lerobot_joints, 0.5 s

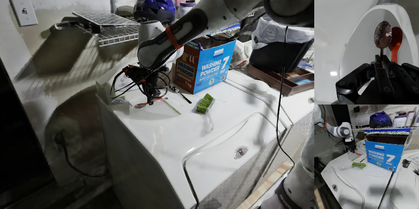R joints -1 22 11 -109 -8 130 109, 613 107 43, -1 0 -100, 100 -5 -1, 8. Camera 5 511 539, 66 -48 -57, -57 -82 3
{"j1.pos": -0.6, "j2.pos": 22.0, "j3.pos": 11.4, "j4.pos": -109.4, "j5.pos": -7.6, "j6.pos": 130.3, "j7.pos": 108.6, "grip.pos": 9}

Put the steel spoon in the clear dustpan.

{"j1.pos": -0.6, "j2.pos": 24.1, "j3.pos": 11.2, "j4.pos": -110.9, "j5.pos": -8.4, "j6.pos": 134.1, "j7.pos": 109.4, "grip.pos": 0}
